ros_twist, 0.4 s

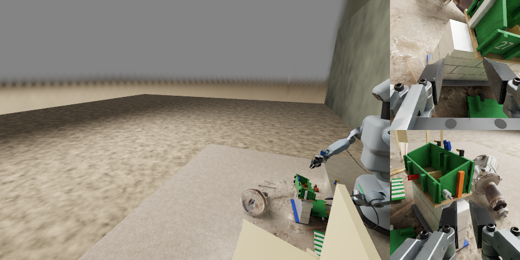R 381 -228 329, 45 86 -23, 89 -43 13, 15. L 291 232 273, 81 -26 -52, 1 -89 46, 44. Camera 602 1836 1219, 44 -86 -28, -89 -45 0

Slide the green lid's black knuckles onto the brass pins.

right_twist: {linear: {x: 0.000, y: 0.001, z: 0.000}, angular: {x: 0.00, y: 0.00, z: 0.01}}
right_gripper: {position: 0.016}
left_twist: {linear: {x: -0.011, y: -0.070, z: -0.080}, angular: {x: 0.21, y: 0.63, z: -0.01}}
left_gripper: {position: 0.045}
